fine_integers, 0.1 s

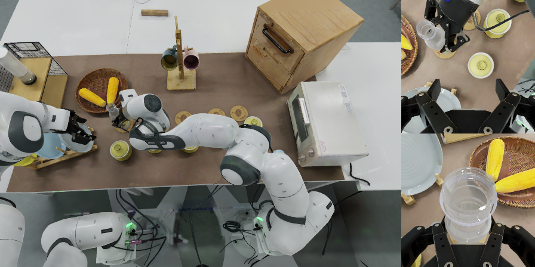R 505 357 95, 24 66 -71, 94 -34 0, 62. L 367 392 250, 19 -29 -94, -84 -54 0, 87. Camera 12 -26 1025, 38 -2 -92, -4 -100 0
50501,35716,9450,-20902,-14751,-8641,6245,36695,39227,25037,25822,-14042,4612,8697

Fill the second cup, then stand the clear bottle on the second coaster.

50492,35747,9447,-20897,-14767,-8635,2175,36682,39241,25053,25823,-14043,4617,8713
